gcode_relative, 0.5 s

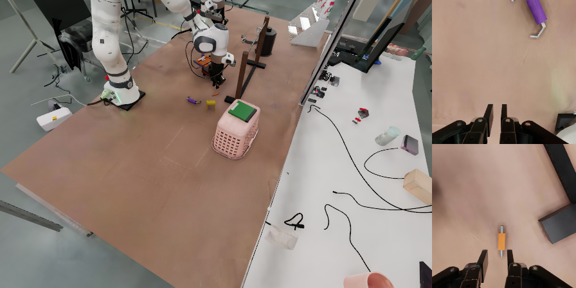R 447 -211 71, -1 -1 -100, 92 -40 0, 30. L 233 276 172, 0 27 -96, -100 0 0, 14. Camera 861 -1149 871, -22 54 -81, 89 44 6

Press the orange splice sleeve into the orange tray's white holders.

T1 G91 G1 X2.6 Y0.3 Z-3.2 A1.0 B0.0 C-1.6 S29.7
T2 G91 G1 X0.0 Y0.0 Z0.0 A0.0 B0.0 C0.0 S14.0
